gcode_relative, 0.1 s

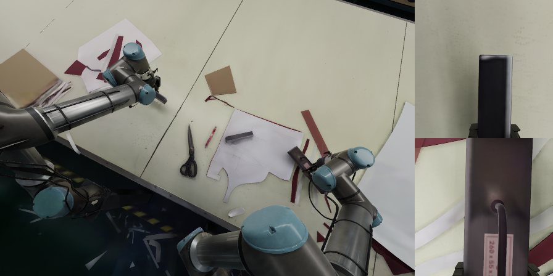R 618 -608 55, 0 0 -100, -85 52 0, 58. L 654 320 80, 0 0 -100, 99 -16 0, 30. Camera 294 -178 920, 28 13 -95, 42 -91 0

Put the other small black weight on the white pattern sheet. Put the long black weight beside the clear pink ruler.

T1 G91 G1 X-11.2 Y-14.4 Z-3.8 A0.0 B0.0 C-3.6 S34.6
T2 G91 G1 X-6.4 Y-27.5 Z0.1 A0.0 B0.0 C1.8 S7.6
